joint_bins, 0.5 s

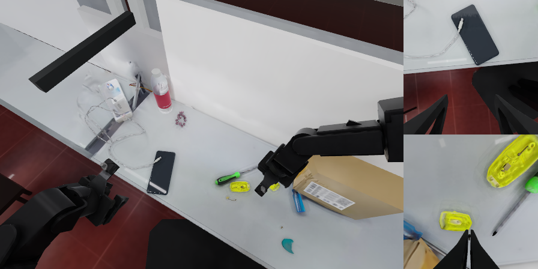R joints -58 39 114 -94 -7 45 33, 391 -209 53, 0 -1 -100, 71 70 -1, 3. L joints -29 -31 3 120 27 -22 -63, 321 255 145, 35 -24 -90, -57 -82 -1, 61. Torso joints 30. Base. Camera 217 26 655, 49 -1 -87, -1 -100 1

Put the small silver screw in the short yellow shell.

141 131 127 136 143 126 118 0 128 128 128 128 128 128 128 154 128 128 128 128
